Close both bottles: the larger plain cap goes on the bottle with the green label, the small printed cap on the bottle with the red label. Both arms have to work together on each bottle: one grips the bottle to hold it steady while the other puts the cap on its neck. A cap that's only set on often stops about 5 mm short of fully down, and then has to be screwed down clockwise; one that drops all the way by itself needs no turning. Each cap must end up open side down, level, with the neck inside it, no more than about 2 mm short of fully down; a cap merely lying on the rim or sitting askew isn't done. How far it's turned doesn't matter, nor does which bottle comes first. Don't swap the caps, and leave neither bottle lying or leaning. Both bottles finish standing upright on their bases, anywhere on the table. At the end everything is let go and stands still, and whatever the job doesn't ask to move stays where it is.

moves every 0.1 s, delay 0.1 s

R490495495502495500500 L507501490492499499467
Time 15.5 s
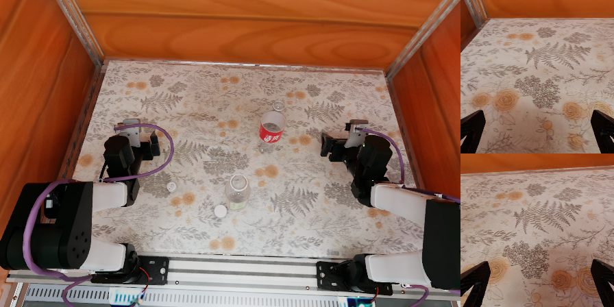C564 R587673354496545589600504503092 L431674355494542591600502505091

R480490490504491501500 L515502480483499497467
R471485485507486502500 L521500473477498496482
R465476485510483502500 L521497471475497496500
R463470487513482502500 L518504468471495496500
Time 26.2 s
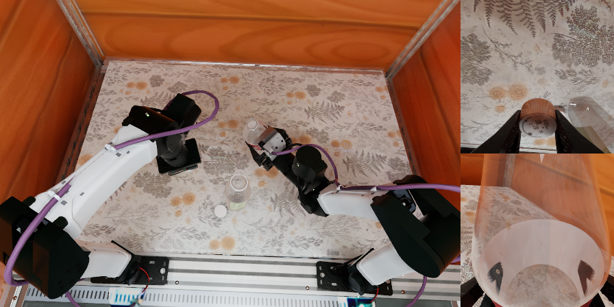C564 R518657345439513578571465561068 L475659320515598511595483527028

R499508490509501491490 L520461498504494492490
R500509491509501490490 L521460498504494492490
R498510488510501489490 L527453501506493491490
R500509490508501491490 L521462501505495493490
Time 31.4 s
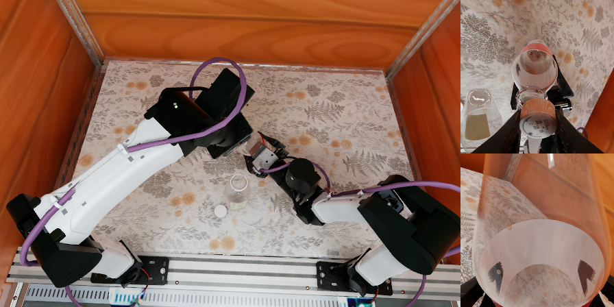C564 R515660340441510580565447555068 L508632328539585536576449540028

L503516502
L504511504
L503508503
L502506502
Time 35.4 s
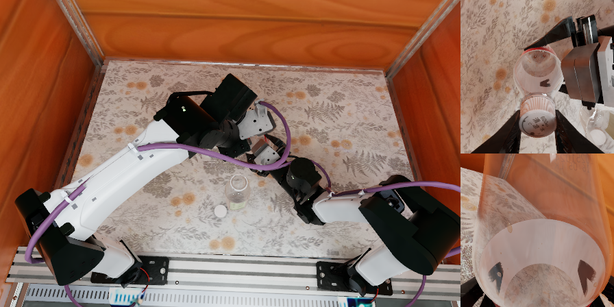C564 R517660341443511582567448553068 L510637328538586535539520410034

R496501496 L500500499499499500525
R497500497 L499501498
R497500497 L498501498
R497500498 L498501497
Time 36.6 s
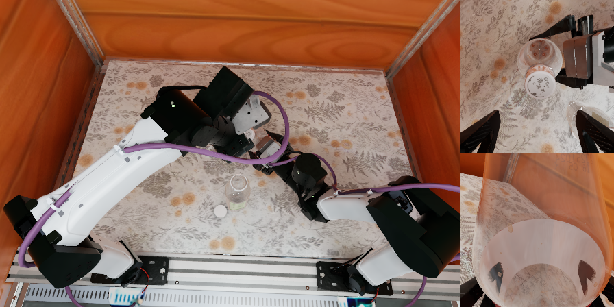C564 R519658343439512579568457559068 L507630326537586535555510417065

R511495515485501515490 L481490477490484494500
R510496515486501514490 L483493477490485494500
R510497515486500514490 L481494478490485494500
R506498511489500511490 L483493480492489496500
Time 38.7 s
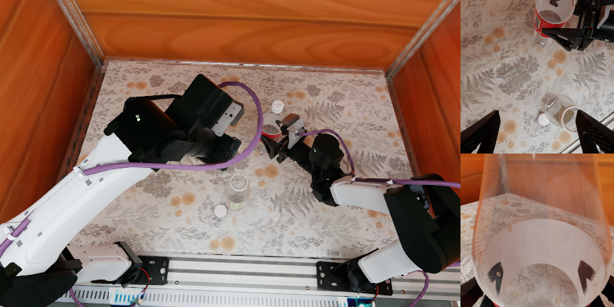C564 R528658351436516575576498565068 L499626318537586535581488443065

R501498505 L500502497
R501498505 L500502498
R501498505 L501501499
R501498505 L501501499
R501498505
R501498505
R501498504
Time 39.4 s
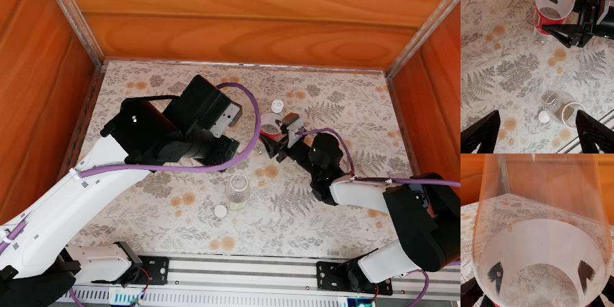C564 R528658351436516575576499565068 L498625317537586534581488443065

R501498503
R502498503
R502498503
R502498502
R502498502
R502498502
R502498502
R502498502501501500524
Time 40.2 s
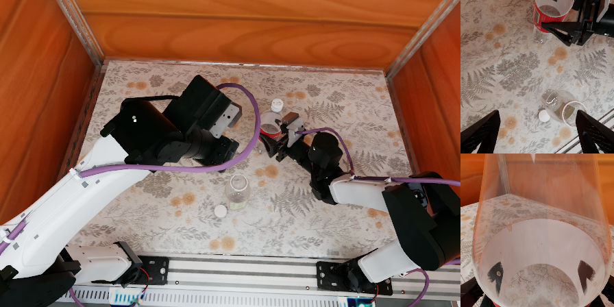C564 R528658352436516575576499565068 L497626317536587534581488443065

R502498502501501500524
R502497502501501500516
R501490502504501501500
R501486502505501502500
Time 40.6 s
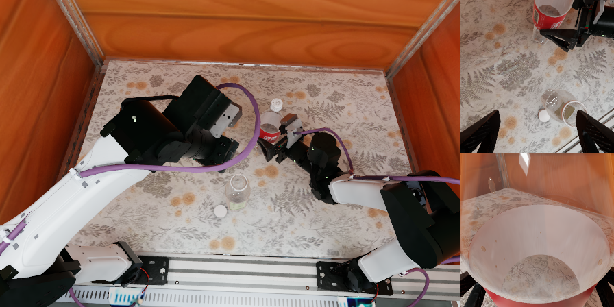C564 R528661352436520574576501565091 L497626317536587534581488443065

R500485503505501502500
R510483492505501502500 L495508491496493500500
R520479481506501502500 L490515482493486501500
R521478480506501502500 L489516482493487501500
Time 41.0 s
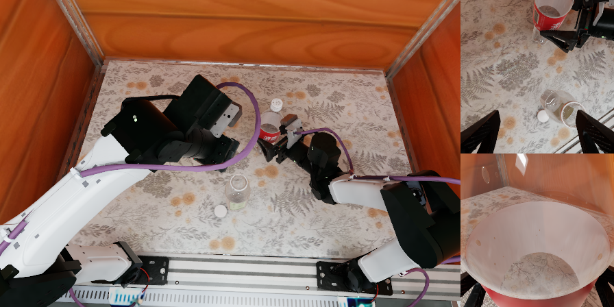C564 R529662351437521574576501565091 L498626317536587533583486445065

R520473472507498503500 L483519476492483503500
R518472468508495503500 L477517476492479503500
R515479471507495502500 L478513479495482503500
R507483466507491502500 L475516478494480504500
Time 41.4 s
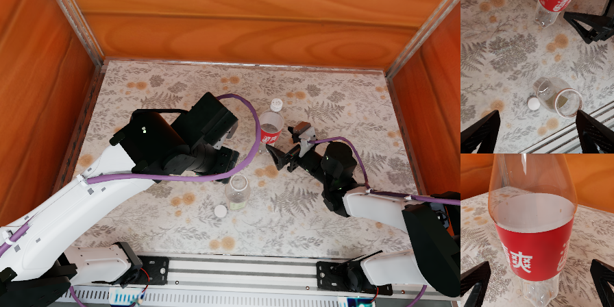C564 R535660344437521575577502564091 L497631311532590529588482456065

R499488462506486502500 L474519477493477505500
R495492455506482501500 L473524473491474505500
R492491455507480501500 L472526473490473506500
R489492457508479501500 L473526475490472506500
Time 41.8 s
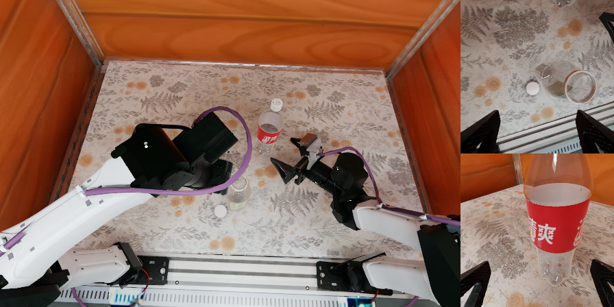C564 R537660333428520567569505573091 L492637303524594524596481478065

R487494458508479501500 L475525477490471506500
R486495459508479502500 L477525479491471506500
R486494459509479502500 L479525480491472506500
R485493459510479503500 L481526482490472506500
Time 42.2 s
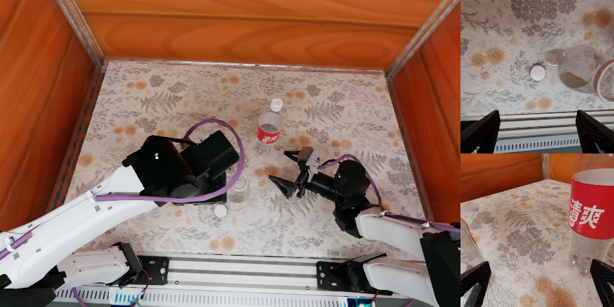C564 R534662323418521554556507583091 L489644298517597518598483502065

R485492459511479503500 L483526483489472507500
R484491461511479503500 L486526483489474507500
R485491464511481503500 L488526483488477507500
R488492469511483503500 L489525484489481507500
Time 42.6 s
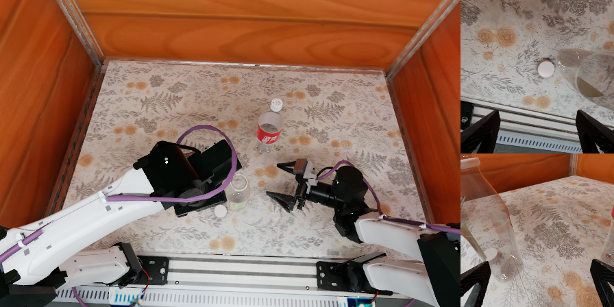C564 R530665313410520538541508591091 L486649295510598514595486529065

R492492477510488503500 L489519486492487506500
R493492480510490503500 L489517487493489505500
R494492481510491503500 L490515488493491505500
R494493481509491503500 L490515489493491505500
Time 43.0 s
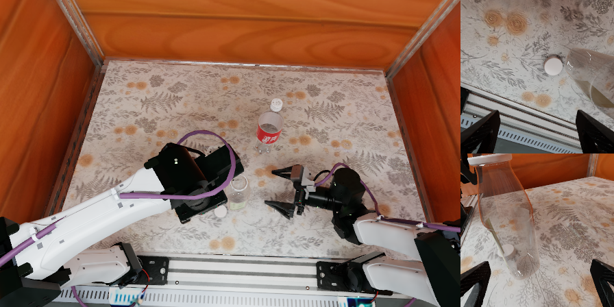C564 R527665307406519527529508595091 L486654292506600508589491545065

R494493482509491503500 L491515490494492505500
R494493483509491503500 L490516490494492506500
R494492483509492503500 L490516490494493505500
R495493484509492503500 L491515491494493505500
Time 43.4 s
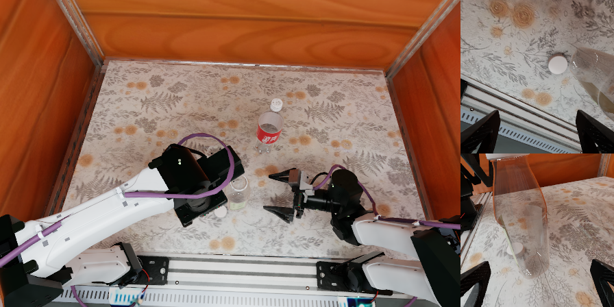C564 R525666304404518522523508597091 L485656291505600504585494552065

R497492486509494503500 L491513492495495505500
R498492489509495503500 L492511494497497504500
R498491491509496503500 L492510494498498504500
R498491492509496503500 L491509495498499504500
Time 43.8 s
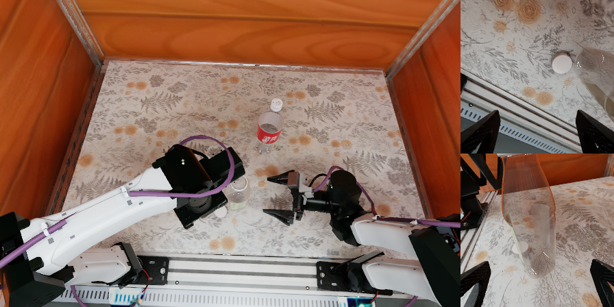C564 R525666302403518519520508598091 L485657290504600501583496555065

R498491492509497503500 L491508495498499504500
R498491492509497503500 L491508495498499504500
R498491492509497503500 L491508495498500504500
R499491493508497502500 L491508495498500504500
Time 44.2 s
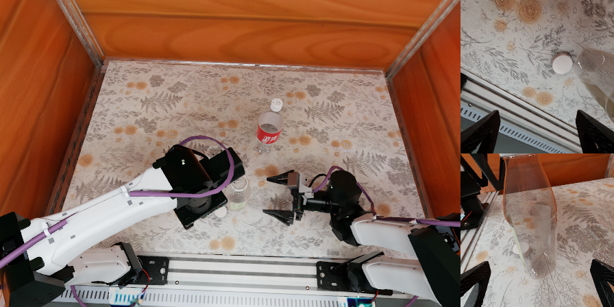C564 R524666302403518518520507598091 L485658290504600501583496556065

R499492493508497502500 L491508495498500504500
R499492493508497502500 L491508495498500504500
R499492493507497502500 L491508495498500504500
R499492493507498502500 L493506496499500503500
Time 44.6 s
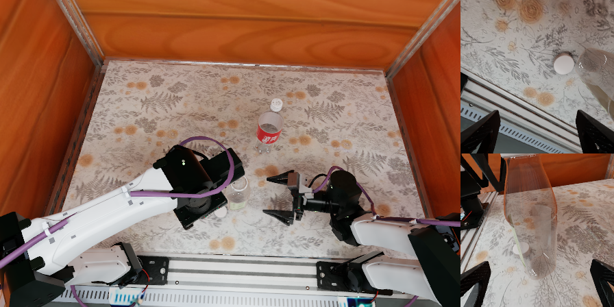C564 R524666301403517518519506598091 L485658289503600501583497556065

R499492493507498502500 L495503498
R499492493507498502500 L497501499
R499492493507498502500 L497501499
R499492493507498502500 L497500499
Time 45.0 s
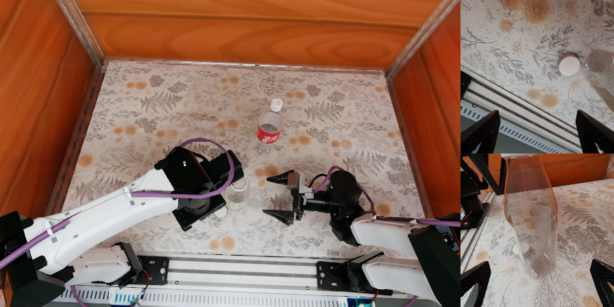C564 R524666301403517518519506598091 L484660289502600500583499556065

R499492495507498502500 L497500499
R499491498507499502500 L498500499
R499493499505499502500 L498500499
R500495499504499502500 L498500499
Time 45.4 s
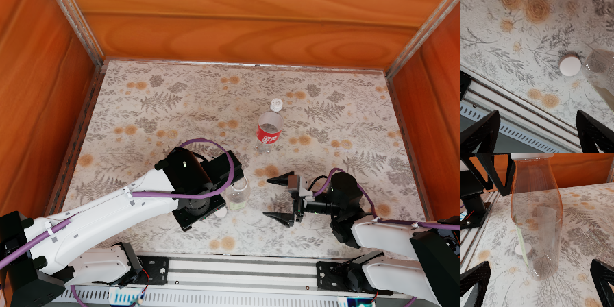C564 R524665300403517517518504598091 L484660289501600499583499556065

R500495499503499501500 L498500500
R500496499
R500497499
hold
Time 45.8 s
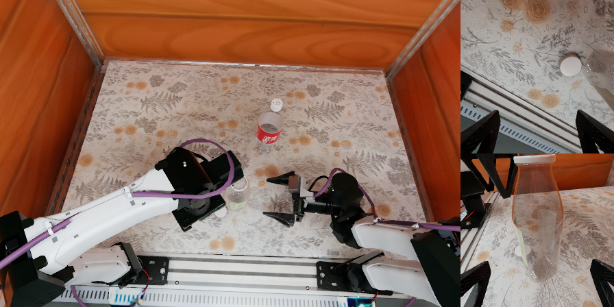C564 R524664300403515517518501598091 L484660289501600499583499556065

hold
hold
hold
hold
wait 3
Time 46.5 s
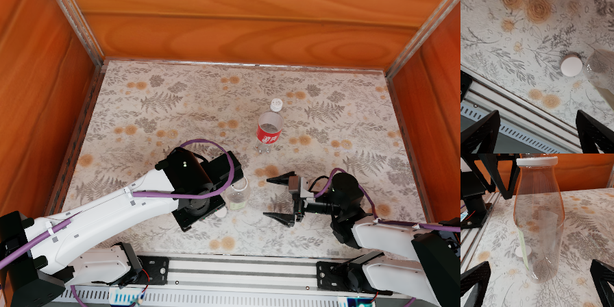C564 R524664300403515516517500599091 L483660289501600499583499556065

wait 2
R487507502
R474514503
R477513505
R475506514503505502500
R474495521506507505500
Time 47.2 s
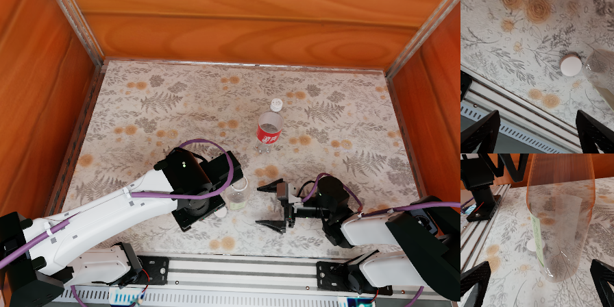C564 R518671296402519510511505599091 L483660289501600499583499556065

R471497520505506504500
R480495518504506504500
R483493518504507504500
R484494516503506503500
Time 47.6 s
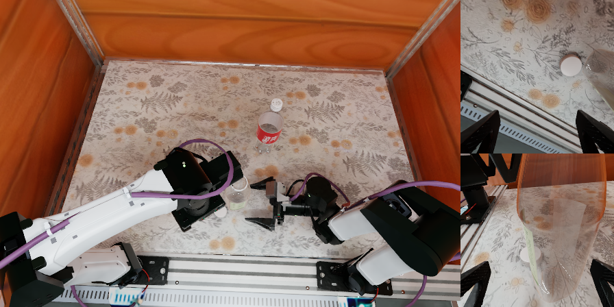C564 R512672298402518511512502599091 L483660289501600499583499556065

R483496514502505503500
R485497514501505502500
R486498514501506502500
R487498513501505502500
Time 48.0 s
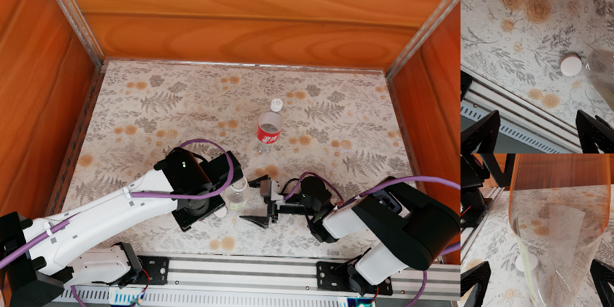C564 R508672299402517512513500599091 L483660289501600499583499556065

R487499513500505502500
R487499513500505502500
R490498512501505502500
R492497511501505502500
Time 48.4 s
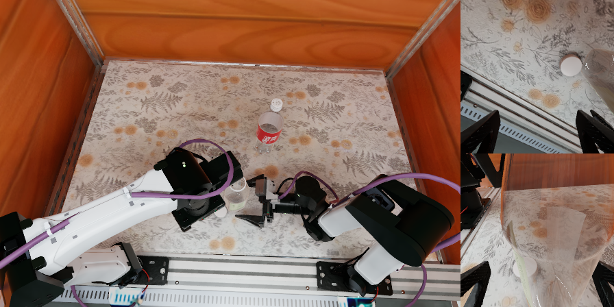C564 R506672300402517512513501599091 L483660289501600499583499556065

R495497511501505502500
R495496511501504502500
R495496510501504503500
R495496510501504503500
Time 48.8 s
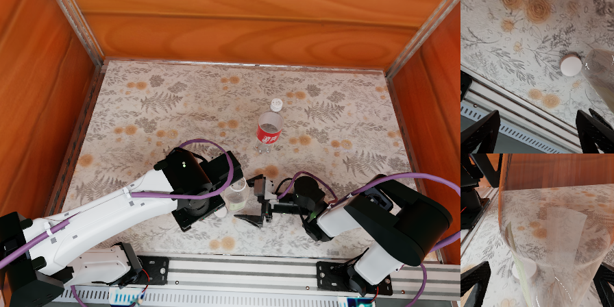C564 R505673300402517513513500599091 L483660289501600499583499556065

R495497510501504502500
R496497510500504502500
R496497510500504502500
R496497510500504502500
R496497510501504502500
R496497510501504502500
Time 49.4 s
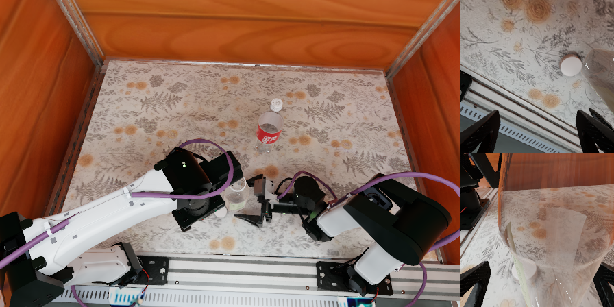C564 R505672300402517513513500599091 L483660289501600499583499556065

R496497509501503502500
R496497508500503502500
R497497507500503502500
R497498507500503502500
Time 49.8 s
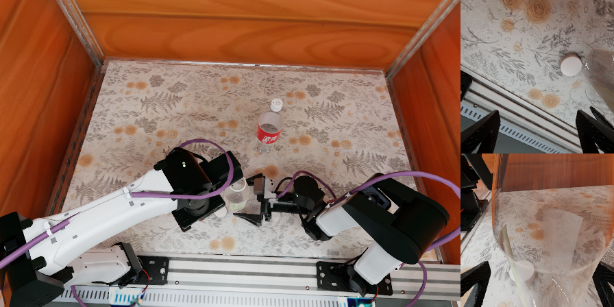C564 R504672301402516514514500599091 L483660289501600499583499556065

R497498506501503501500
R497498506
R497498506
R497498506
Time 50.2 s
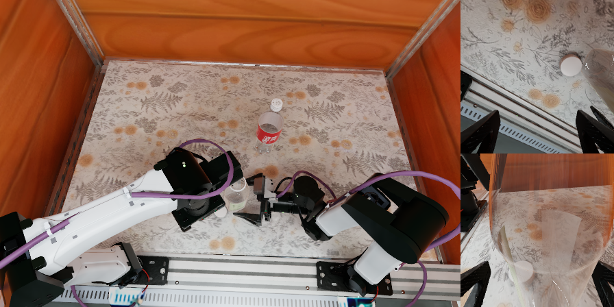C564 R504672301402516514515500599091 L483660289501600499583499556065

R497498505
R497498505
R497498505
R498498506
R498498506
R498498505
R498498504
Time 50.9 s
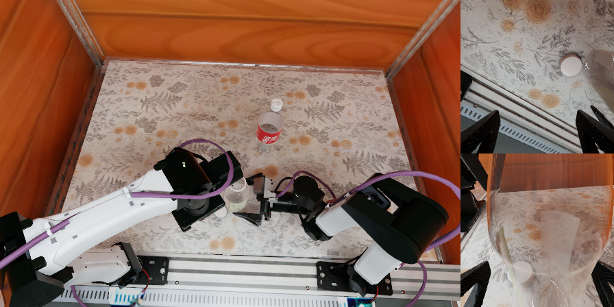C564 R504672301402516515515500599091 L483660289501600499583499556065

R498498504
R498498504
R498499503
R498499503
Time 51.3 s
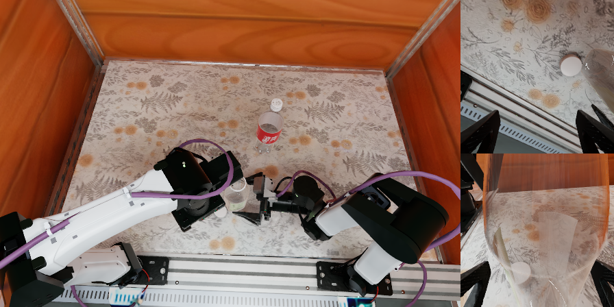C564 R504672302403516516516500599091 L483660289501600499583499556065

R499499502
R499499502
R495499503500500501492
R491499503500500501492
R491500503500500501484
R495501502499501500484
R491492512499502500484 L496506496
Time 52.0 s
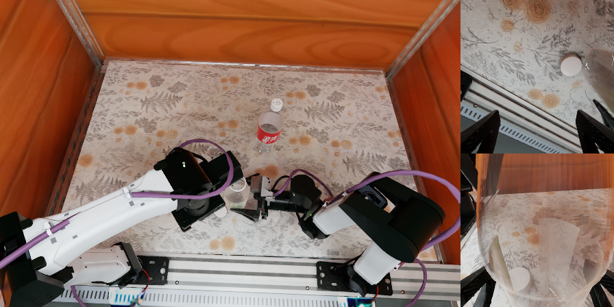C564 R502671302402515515515499599074 L483660289501600499583499556065

R485483522499503500484 L492513492
R482479525499504500484 L491516492
R481483529499504500484 L503516500
R480492531498505498492 L515516509502500497500
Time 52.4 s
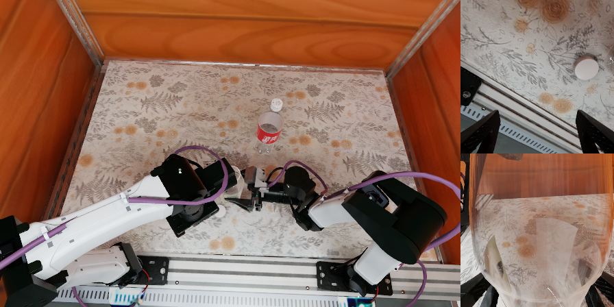C564 R498667308402514517517498599068 L479664286499600498583503556065

R480498531497505498492 L520516512502501497500
R479506534496505497492 L523518514
R478514535494505496490 L524520515
R480514534494505496490 L523518514
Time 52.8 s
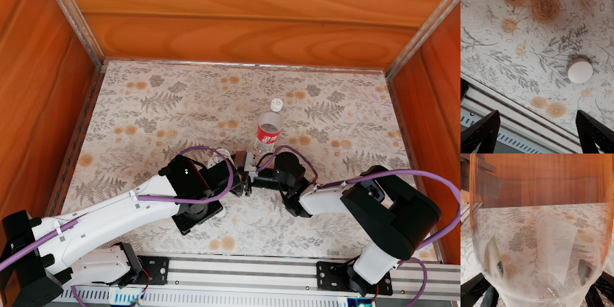C564 R492662317403511520520496598068 L482667288500600499582501557065

R479513536495505496490 L525516516
R481512535496505497490 L526513516502501498500
R481513533496505497490 L527512517502501497500
R489514523496504497490 L524507515502501497500
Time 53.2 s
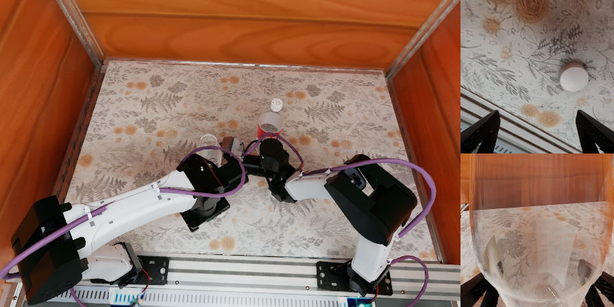C564 R483664329403513523523497597068 L486673290498600497582503557065

R492517519496504497490 L523505514502501496500
R494519517496504497490 L521504513502501497500
R493519517497504498490 L520505512502501497500
R495518516497503498490 L519505511
